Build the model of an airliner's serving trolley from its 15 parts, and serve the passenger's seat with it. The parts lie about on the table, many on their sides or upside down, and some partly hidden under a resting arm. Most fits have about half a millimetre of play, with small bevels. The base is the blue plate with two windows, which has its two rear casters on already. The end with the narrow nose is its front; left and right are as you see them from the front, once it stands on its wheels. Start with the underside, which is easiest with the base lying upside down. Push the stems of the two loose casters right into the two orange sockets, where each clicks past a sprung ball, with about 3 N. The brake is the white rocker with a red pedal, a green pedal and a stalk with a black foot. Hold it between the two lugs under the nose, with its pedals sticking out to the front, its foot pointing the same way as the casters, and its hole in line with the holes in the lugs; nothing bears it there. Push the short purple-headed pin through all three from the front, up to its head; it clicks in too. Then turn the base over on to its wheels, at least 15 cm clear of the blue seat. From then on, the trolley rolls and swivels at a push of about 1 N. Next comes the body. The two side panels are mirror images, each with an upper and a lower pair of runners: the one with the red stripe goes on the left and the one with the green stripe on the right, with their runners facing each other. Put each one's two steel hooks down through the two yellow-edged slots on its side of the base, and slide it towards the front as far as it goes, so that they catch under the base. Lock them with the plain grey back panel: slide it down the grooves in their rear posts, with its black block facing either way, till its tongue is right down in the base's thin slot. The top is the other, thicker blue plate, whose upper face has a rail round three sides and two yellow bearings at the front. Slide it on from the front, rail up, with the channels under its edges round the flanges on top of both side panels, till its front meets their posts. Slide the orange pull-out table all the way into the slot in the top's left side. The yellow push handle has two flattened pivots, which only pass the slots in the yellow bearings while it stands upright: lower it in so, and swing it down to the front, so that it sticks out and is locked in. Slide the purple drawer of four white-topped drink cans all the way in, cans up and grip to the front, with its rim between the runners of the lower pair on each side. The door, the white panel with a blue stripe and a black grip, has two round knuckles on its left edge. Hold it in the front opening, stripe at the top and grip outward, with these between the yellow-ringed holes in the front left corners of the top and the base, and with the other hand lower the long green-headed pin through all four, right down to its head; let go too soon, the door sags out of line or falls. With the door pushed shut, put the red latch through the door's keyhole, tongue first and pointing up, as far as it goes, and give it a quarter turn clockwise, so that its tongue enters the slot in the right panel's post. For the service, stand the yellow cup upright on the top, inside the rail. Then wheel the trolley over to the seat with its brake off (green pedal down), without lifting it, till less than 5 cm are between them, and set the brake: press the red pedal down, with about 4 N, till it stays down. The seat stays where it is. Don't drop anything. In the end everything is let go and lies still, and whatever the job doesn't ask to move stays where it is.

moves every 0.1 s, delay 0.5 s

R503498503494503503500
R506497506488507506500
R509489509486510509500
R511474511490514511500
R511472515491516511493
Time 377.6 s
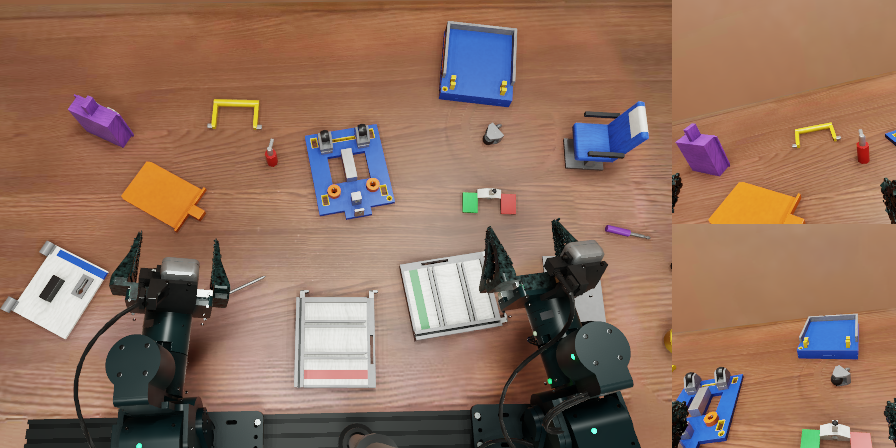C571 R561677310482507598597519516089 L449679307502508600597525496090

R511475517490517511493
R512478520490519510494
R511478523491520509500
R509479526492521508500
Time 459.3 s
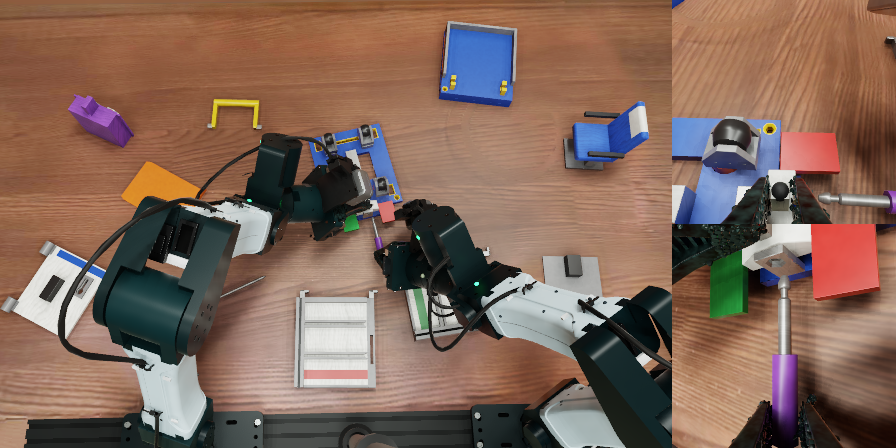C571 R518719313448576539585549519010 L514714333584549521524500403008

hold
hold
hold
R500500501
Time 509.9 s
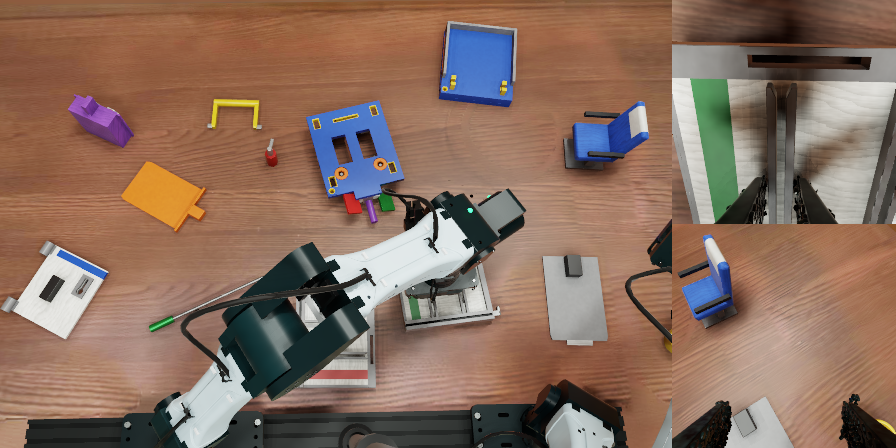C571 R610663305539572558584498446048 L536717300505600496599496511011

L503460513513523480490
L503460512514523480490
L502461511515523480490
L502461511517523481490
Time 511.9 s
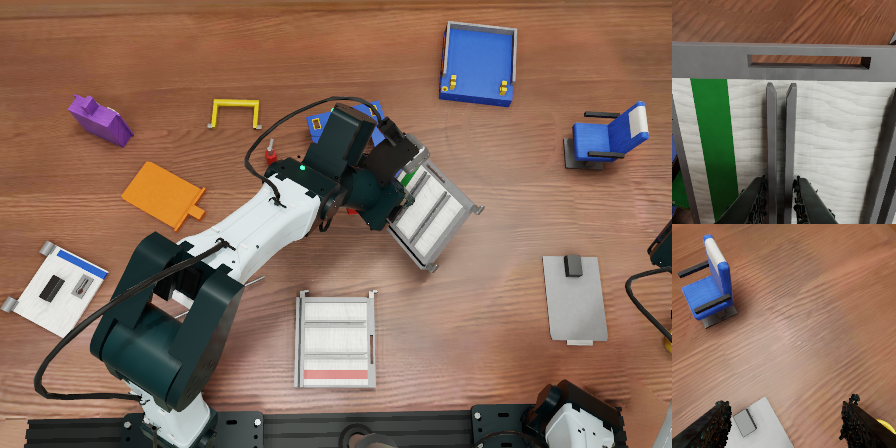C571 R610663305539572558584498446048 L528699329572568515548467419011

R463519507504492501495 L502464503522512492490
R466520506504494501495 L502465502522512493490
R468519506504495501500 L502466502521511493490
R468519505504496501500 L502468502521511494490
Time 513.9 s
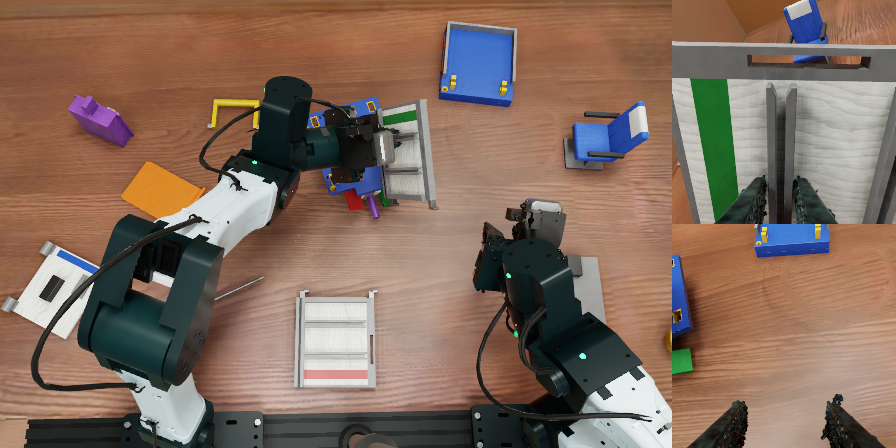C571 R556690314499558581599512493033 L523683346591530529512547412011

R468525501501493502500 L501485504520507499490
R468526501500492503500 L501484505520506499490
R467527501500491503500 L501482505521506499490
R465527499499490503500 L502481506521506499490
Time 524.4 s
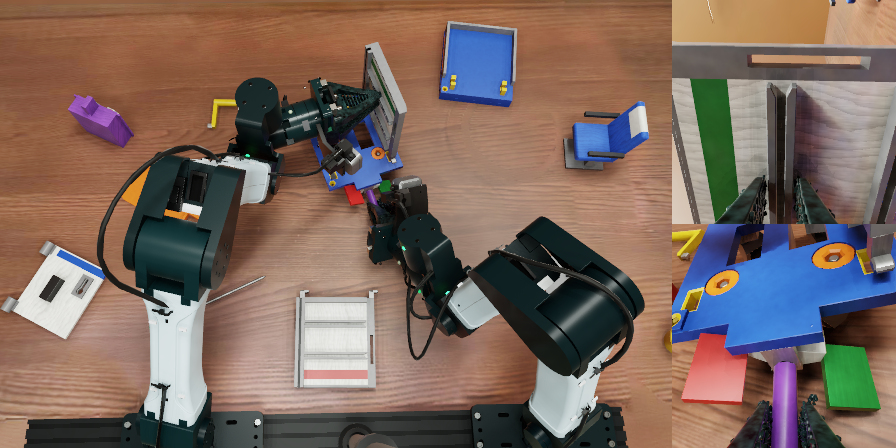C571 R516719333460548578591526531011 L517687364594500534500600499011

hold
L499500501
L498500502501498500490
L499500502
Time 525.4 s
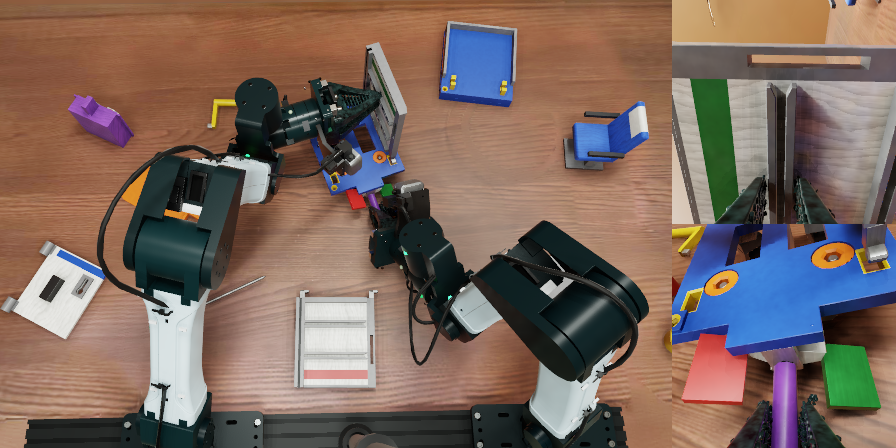C571 R516719332460549578591526531011 L517686364594500533500600501011

L499502501
hold
hold
hold
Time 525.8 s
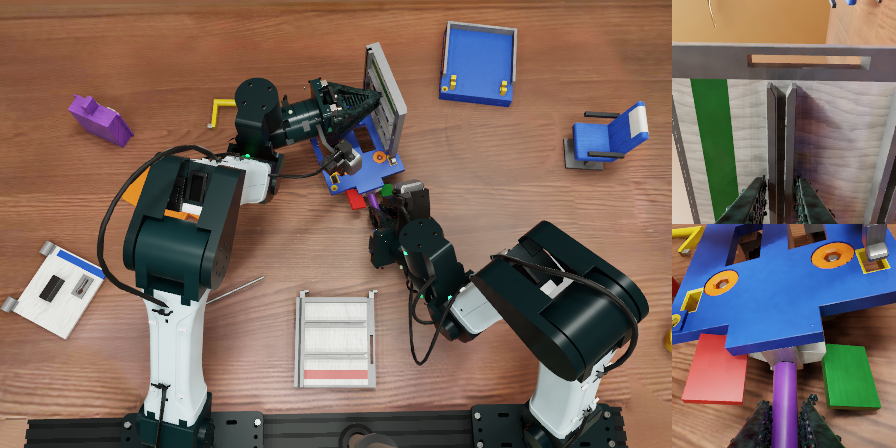C571 R516719332460549578591526531011 L517686364594500533500600501011

hold
L499500500499499500490
hold
hold
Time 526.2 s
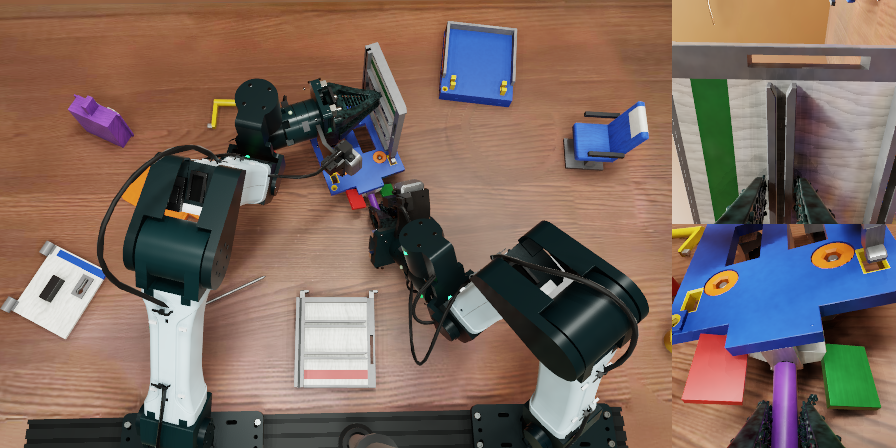C571 R516719332460549578591526531011 L517687364594500534500600501011

L500498501
L500498501
L500497500
L500498500
L500498500
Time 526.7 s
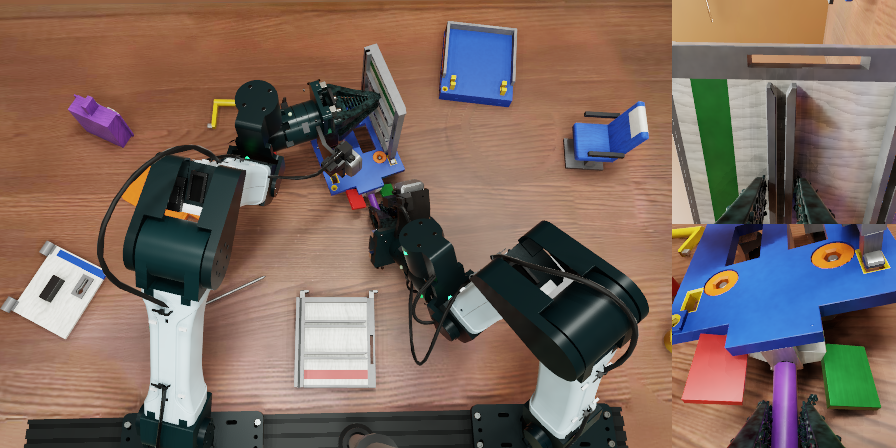C571 R516719332460549578591526531011 L516687364594500534500600500011

L500498500
L500498500
L500498500
L500498500
L500498500
L500498500
L500498500
L500498500
L500498500
L500498500
hold
L500498500
hold
L500499500
hold
L500500500
L500501500
hold
L500502500
L500502500
L500503500
L500503500
L500504500
L500504500
L500504500
L500504500
L500504500
L500504500
L500505500
L500506500
L500506500
L500506500
L500505500
L500502500
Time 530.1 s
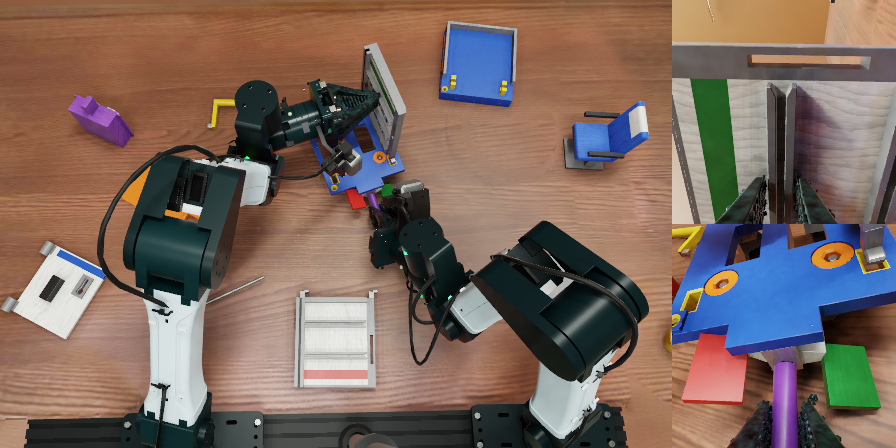C571 R516719332460549578591526531011 L516687364594500535500600501011

hold
hold
L500503500
L500504500
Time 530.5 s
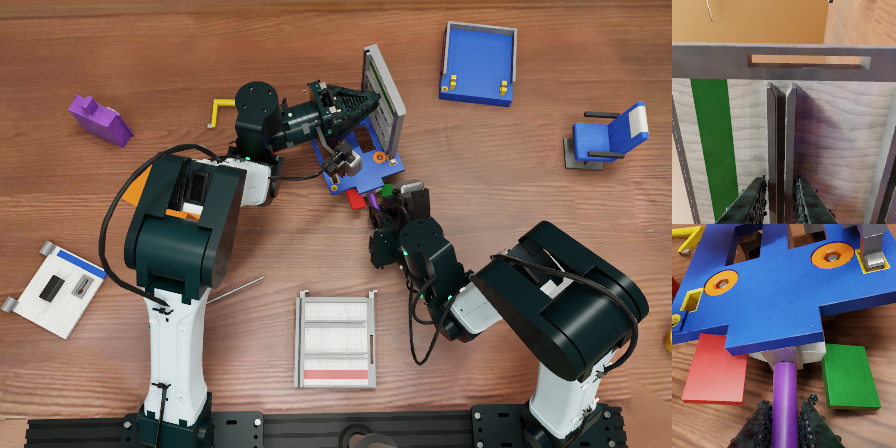C571 R516719332460549578591526531011 L516688364594500535500600500011

L500506500
L500506500
L500505500
L500504500
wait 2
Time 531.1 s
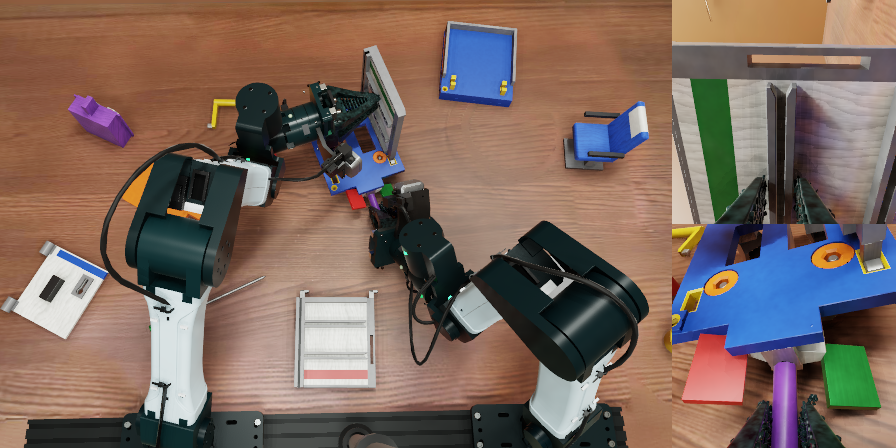C571 R516719332460549578591526531011 L516689364594500535500600500011

hold
hold
hold
hold
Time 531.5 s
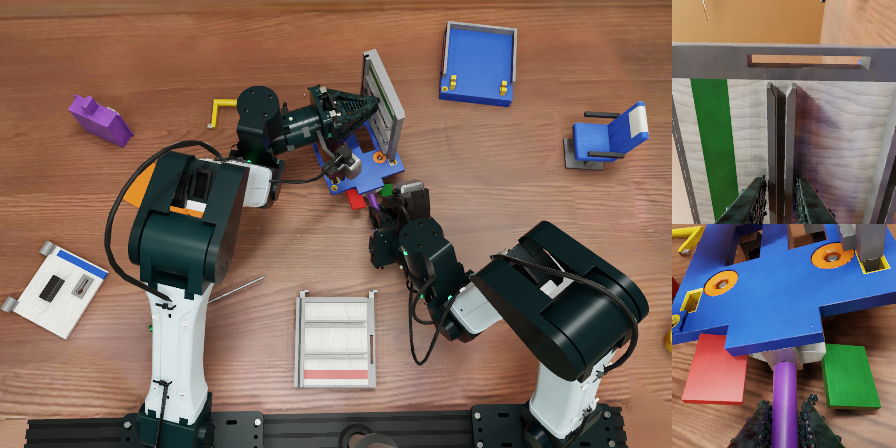C571 R516719332460549578591526531011 L516691364594500535500600500011

L501500499
L502500497
L502500496
L502500495
L501500495
L501500495
R500499500 L503501493499501500490
R499498501 L505502490498503500490
R499497502501499500490 L506503489497504500490
R498496502 L507504488496504500490
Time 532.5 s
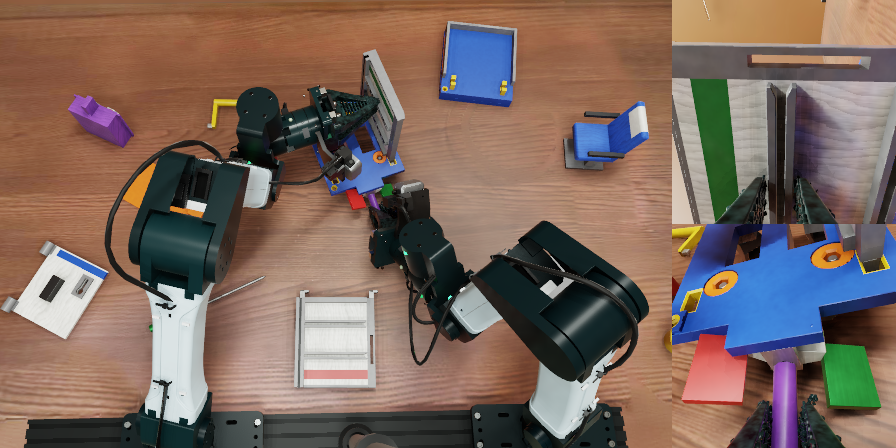C571 R516719332460549578591526531011 L516691364594500535500600501011

R498495503 L509505486496505501490
R499494504502499501490 L510506485496506501490
R498494505 L509506485496506501490
R497495504 L508505486496506501490
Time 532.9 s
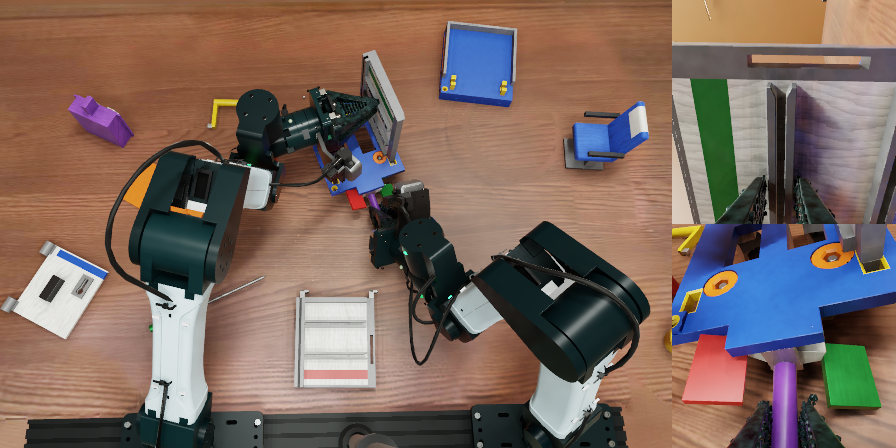C571 R516719332460549577591526531011 L516691363594500535500600501011

R496495503 L508505486496505501490
R497495503 L508505486496505501490
R497496503 L506504489496504501490
R497497502 L504504491497503501490
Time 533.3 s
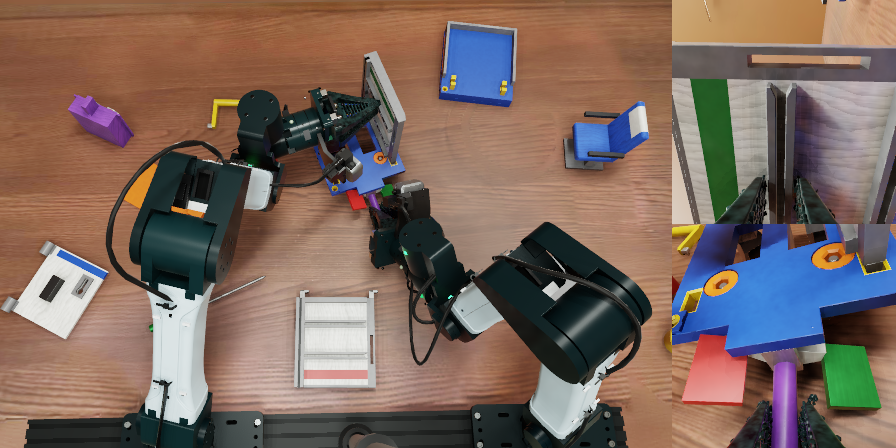C571 R517719332460549577592526531011 L517691363594500535500600501011

R498498501501499501490 L502502494498501500490
R498499501 L501502495
R498500500 L500501497499500501490
R498501499500499501490 L498500499499499501490
R498501499 L498500499
R498501499
R498501499
R498501499
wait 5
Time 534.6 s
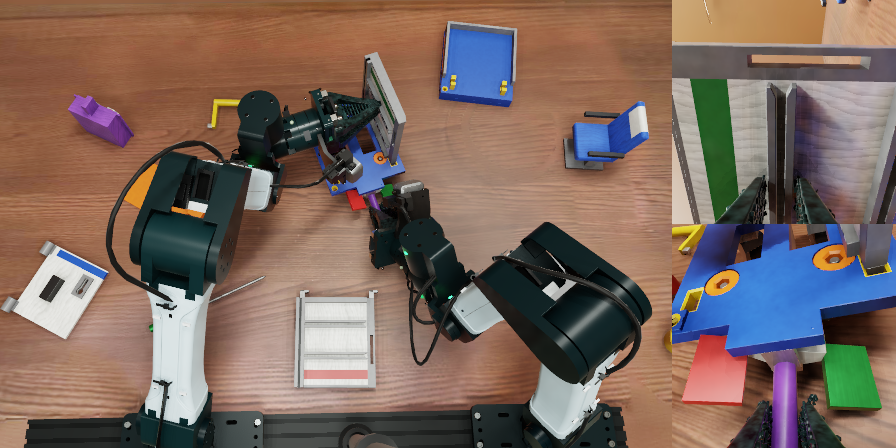C571 R517718332460549577591526531011 L517691363594500535500600501011

hold
hold
hold
hold
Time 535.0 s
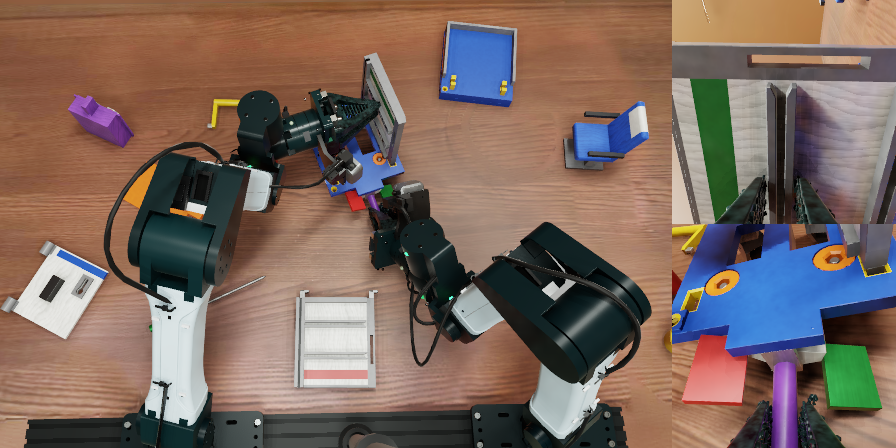C571 R516718331459549577591526532011 L517691362594500535499600501011

L502500498
L503500497
L503500497
L503500497
R500499502 L505502494499503500490
R499498502 L507503492498504500490
R498496503501500500490 L509504490498505500490
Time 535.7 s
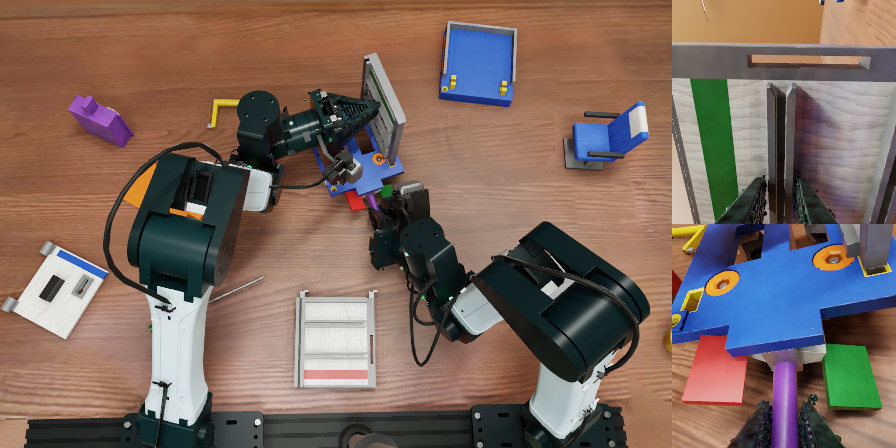C571 R516718331459549577591526532011 L516691362594501535499600500011

R498495504 L510505488497506500490
R498495504 L510504489497506500490
R498495504 L509504490497506500490
R498496503 L507503492499504500490
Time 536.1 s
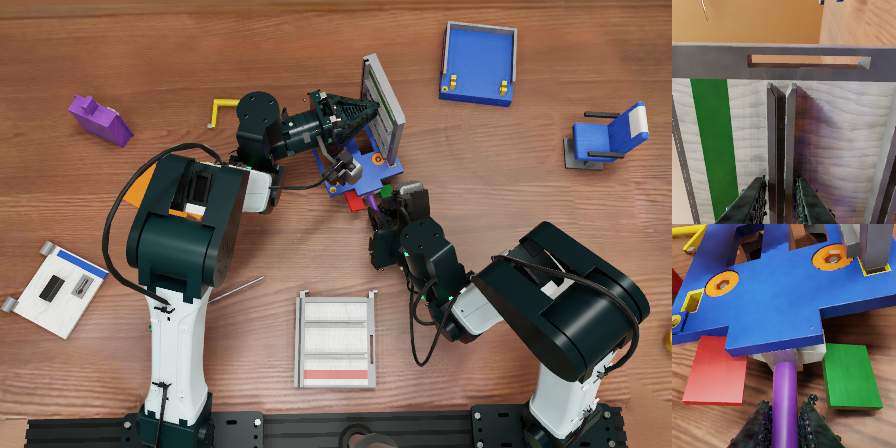C571 R516719331458549577591526532011 L516691362593501536499600500011

R498497503 L505502495499503500490
R499498502 L504502496
R499498502 L503501497500502500490
R500499501500501500490 L502500499501501500490
L502500499
R500499502 L502500499
R501499502 L502501499
R501499502 L502500499
R500499502 L502501499
R500499502 L502501499
R501499502 L502501499
R501499502 L502501499
R501499502 L502501499
R501499502 L502501499
L502501499
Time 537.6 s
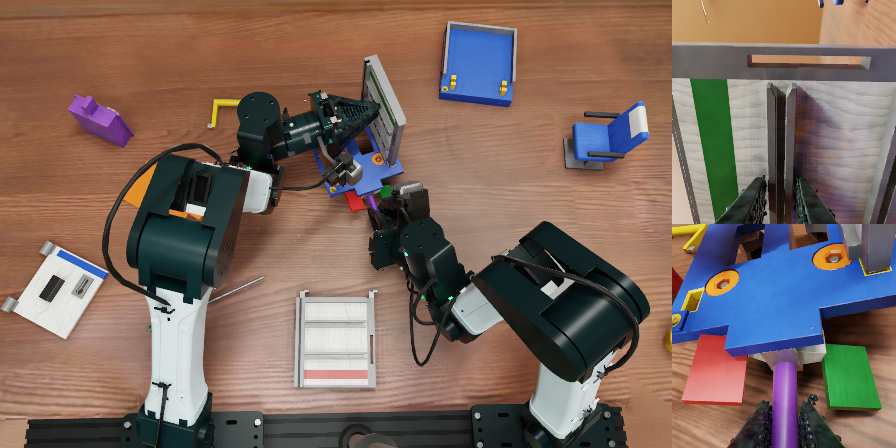C571 R516719331458549577591526533011 L517691362594501535499600500011

L502501499
L502501499
L502501499
R500499501500500500521 L502501499499501500522
R500499501500500500521 L502500499499501500522
R500500499500500500516 L501499499500501500515
R501504494 L498497504
R501504495 L496498506501497499500
R502504495 L496498506501497499500
R502504495 L496498506501497499500
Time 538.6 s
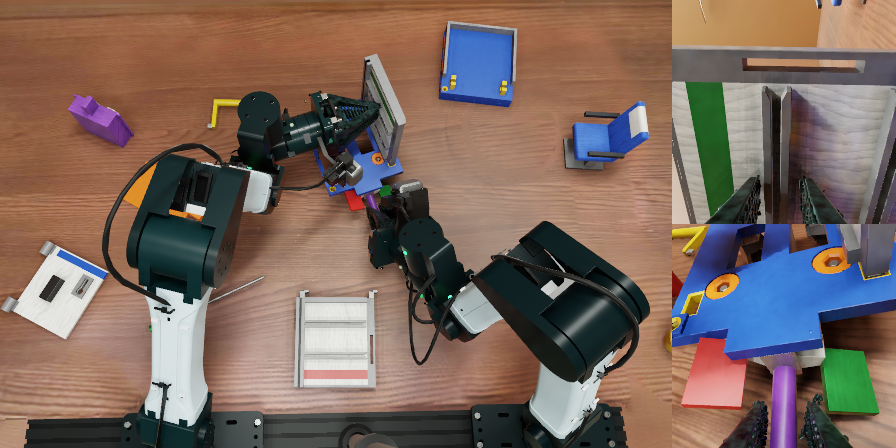C571 R516718332459548578591526532022 L517691361594502534498600499024

R501504495 L497499505
R504500490 L492500501
R507496485 L486500498
R508491484 L481501495
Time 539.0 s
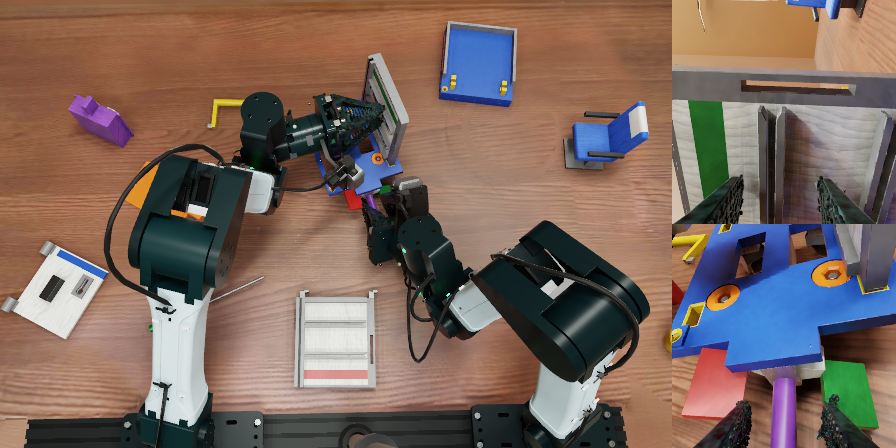C571 R516717333459547578591526532030 L518691360595502532499600498031

R505487487 L479503493
R504489488 L482499492
R503492489 L486496491
R502493490 L488493491
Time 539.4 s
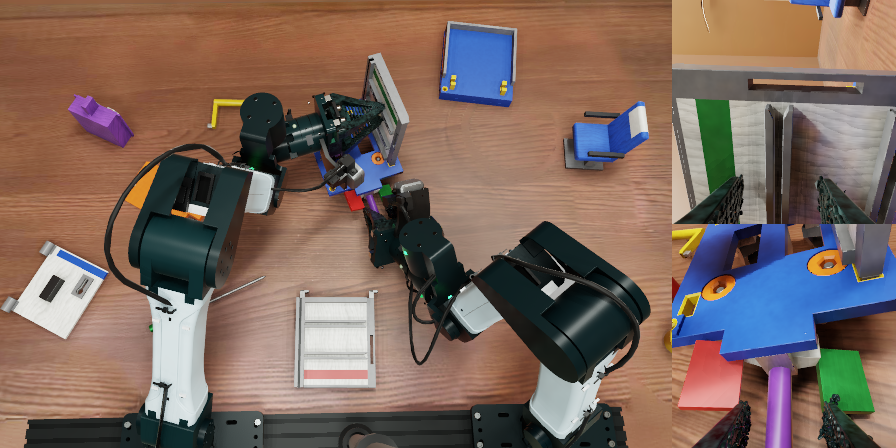C571 R517718331460549577592525531031 L518691360595501532499600500031

R502494491 L489491491
R502494492 L489490491
R502494492 L489488491503502500500
R502495493 L491487492503502500500
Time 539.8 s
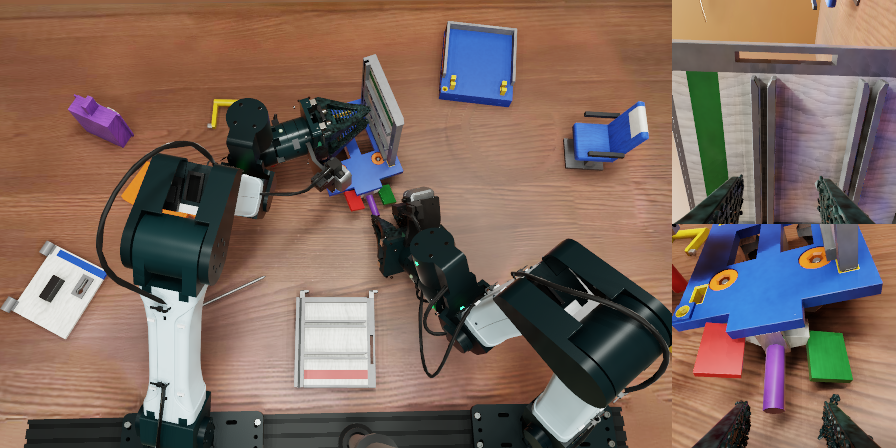C571 R520715327460549577591526531031 L512693360594502535499600498031

R501496495 L494486493503502500500
R500497497 L496484494504501500500
R499498498 L497484494504501500500
R499498498 L497484495504501500500
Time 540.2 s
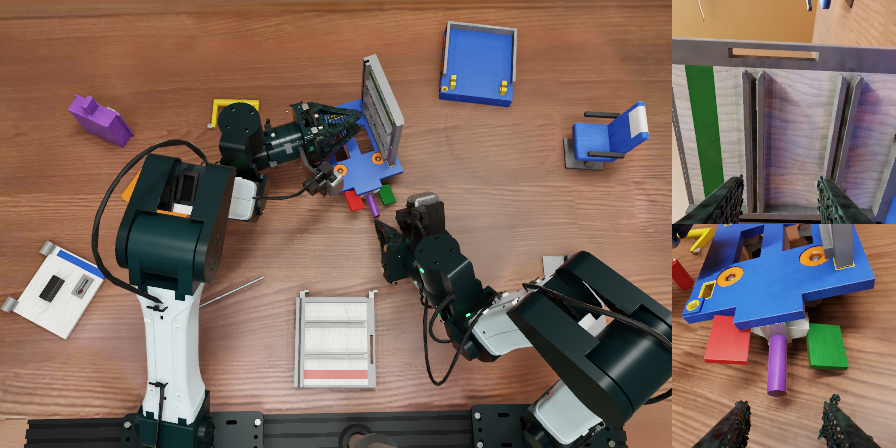C571 R521714325459549577591526532031 L509695359594502535499600497031

R499498498 L497485495504501500500
R499498498 L497487496503501500500
L498494497
L499499498
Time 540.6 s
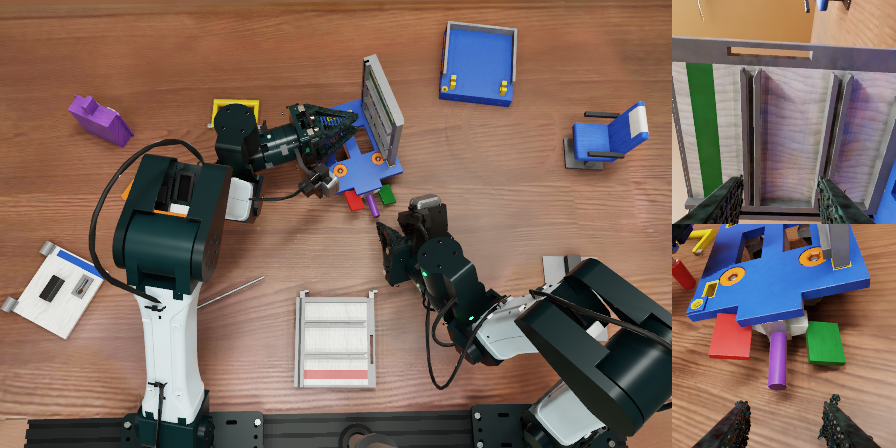C571 R521713324459549577591526532031 L508695358594502534499600496031

hold
hold
hold
hold
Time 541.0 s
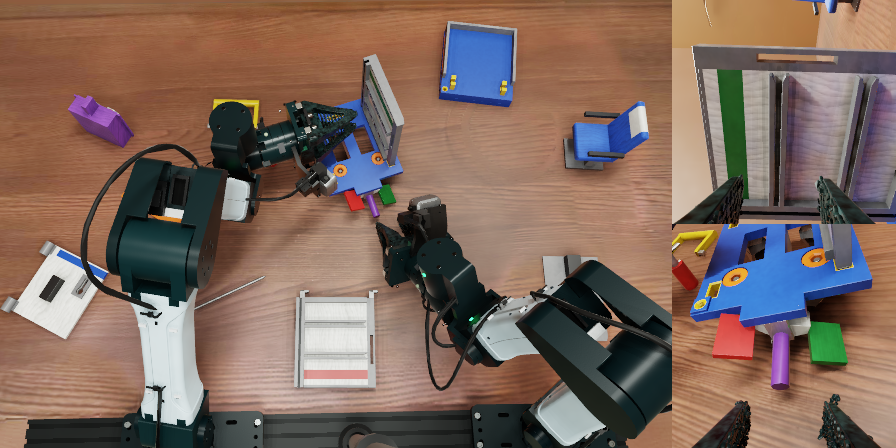C571 R521713324459548577591526532031 L508691357594501533499600499031

R496499494498495494500
R493498488495491488500
R487490488497486486500
R480481493500484488500
R475478495500482488500
R475480493499481488500
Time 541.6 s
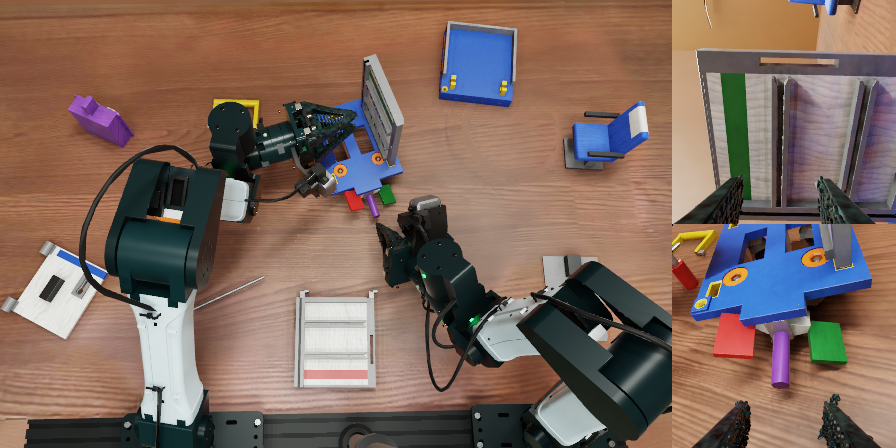C571 R521714323460550577592525531031 L507691357594501533499600499031

R475480493499480488500
R475481492499479489500
R475481492499479489500
R475481491499479490500
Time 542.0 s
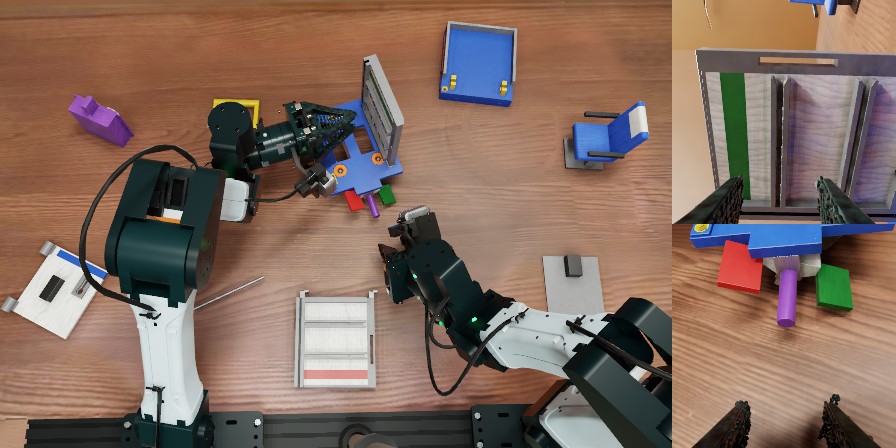C571 R522716315463566566591512539031 L507691357594501533499600499031

R475481492498479490505
R475481491498478490505
R475482491497478491500
R475485490496478491500
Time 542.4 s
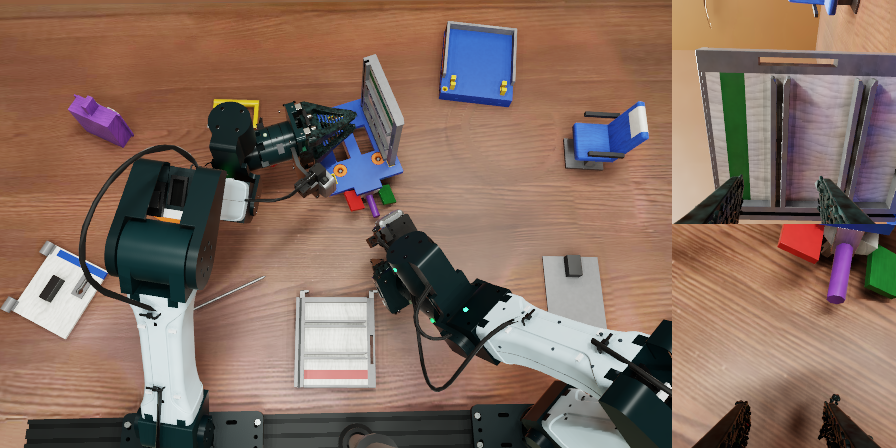C571 R518714310466577553584500554031 L507691357594501533499600499031

R476489489495478490500
R476492488494478489500
R477493487494478489500
R476493488493478490500
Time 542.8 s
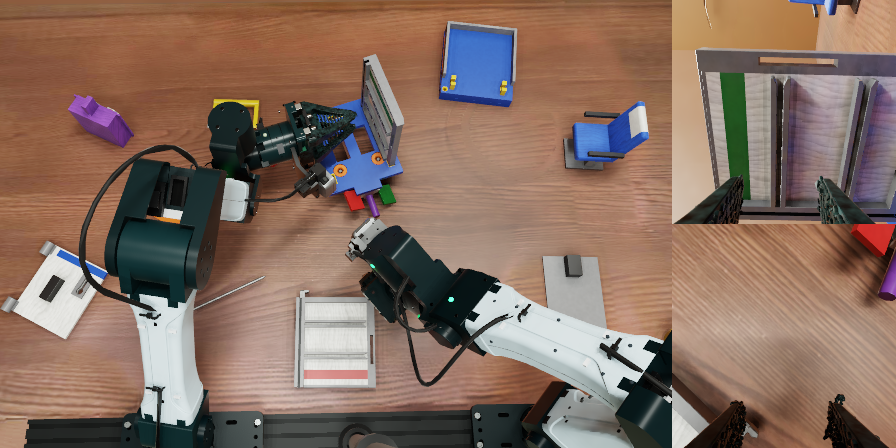C571 R515711304470586541571491569035 L507691357594501533499600499031

R477493487493478491500
R477494487492478491500
R477495486492477491500
R476495486491477492500
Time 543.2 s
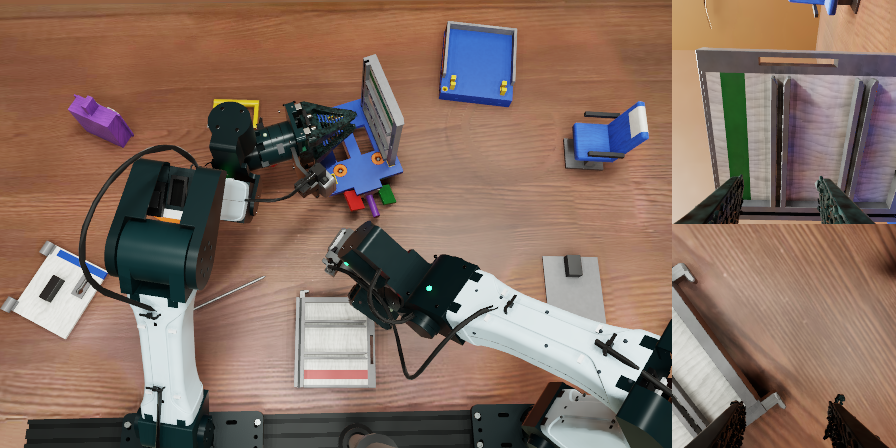C571 R511709298477593529554487583035 L507691357594501533499600499031

R477496485491478492505
R478496486491479493505
R481498490493484496500
R483503494494488498500
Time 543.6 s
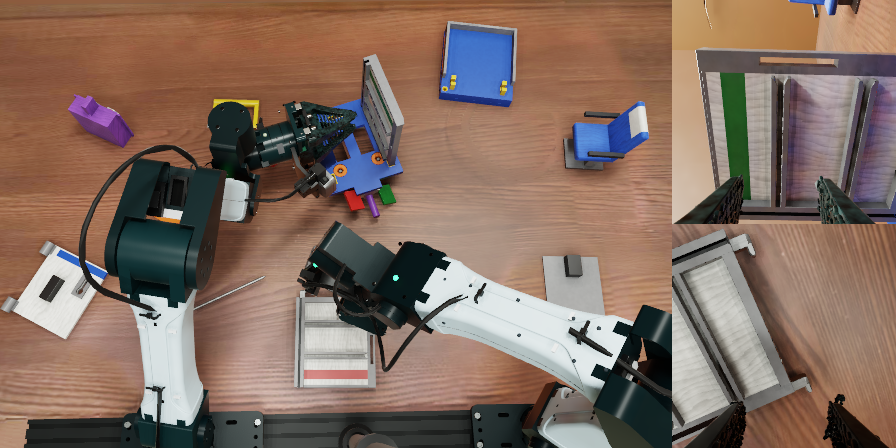C571 R508707293487598517535488593035 L507691357594501533499600499031

R486507496495491499500
R487510496495492499500
R488511495495493499500
R488510496495493499500
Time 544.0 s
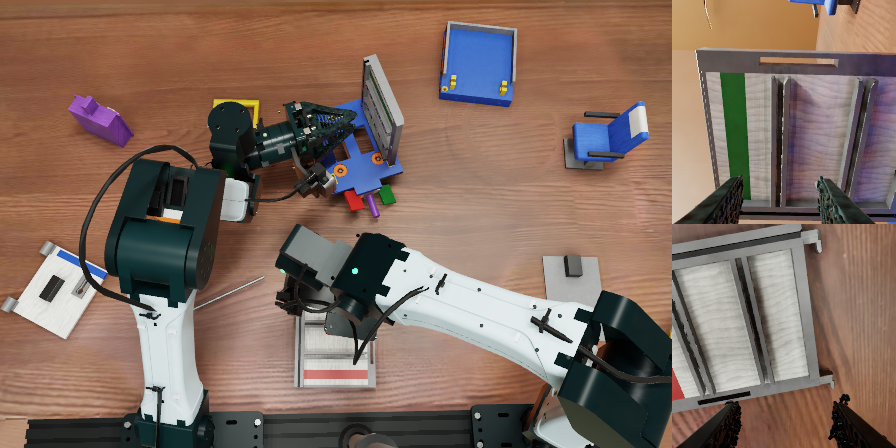C571 R504705287496600507515494599040 L507691357594501533499600499031

R487510496495494500500
R488508497495495500500
R489505498496496501500
R489503499497497501500
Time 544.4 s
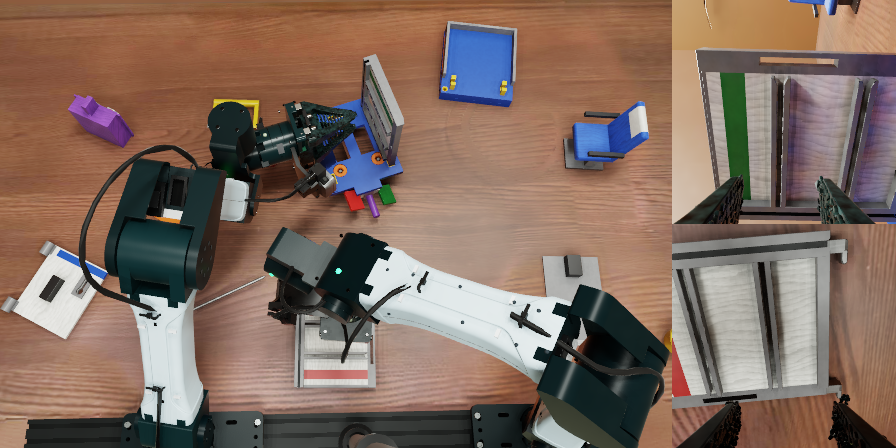C571 R503706286500600504507496600040 L507691357594501533499600499031

R489502499497497501500
R489502499497497502500
R490503499497498502500
R493503499497498501500
